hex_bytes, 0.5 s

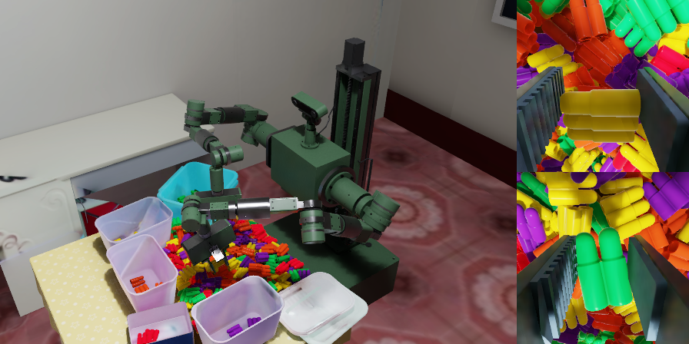R -133 1175 1370, 1 100 -4, 98 0 17, 30. L -124 1172 1194, 22 97 12, -83 25 -50, 42. Base. Camera 1306, 0 56 83, 100 0 0

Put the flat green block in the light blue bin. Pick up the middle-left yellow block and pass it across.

91D7CB7547FE81B6F1CD36B48167987276B7816A9E800800800
